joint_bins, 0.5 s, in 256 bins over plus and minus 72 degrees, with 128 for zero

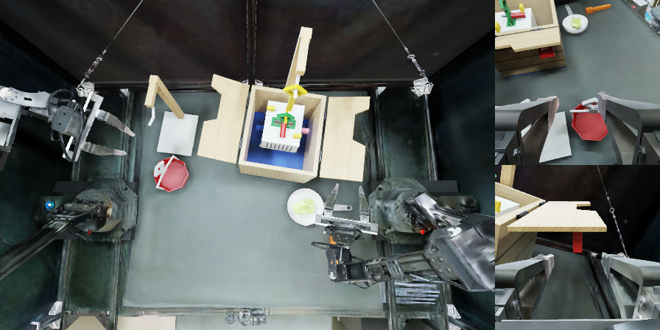R joints 32 14 43 -52 111 136, 56 -258 177, 99 -17 0, -15 -93 35, 50. L joints 88 -27 35 -50 97 109, 160 303 276, -24 -75 -61, -94 34 -5, 39. Camera -1 1 881, 17 2 -98, 0 -100 -2

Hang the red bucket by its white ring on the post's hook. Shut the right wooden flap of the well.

128 128 128 128 128 128 207 117 133 149 135 104 141 164
